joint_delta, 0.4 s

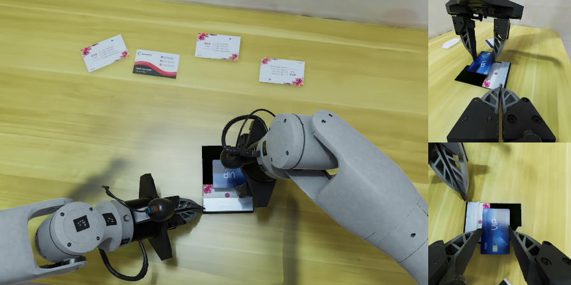R joints -55 -47 28 -104 -10 38 67, 319 -49 33, -6 35 -93, 99 14 -1, 53. L joints 72 -28 -12 -118 -34 11 1, 249 9 34, 32 -72 -62, -92 -40 0, 0. Camera 154 -29 967, 23 3 -97, 12 -99 0

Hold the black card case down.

R502495495503497503501496 L500495500499500504503500
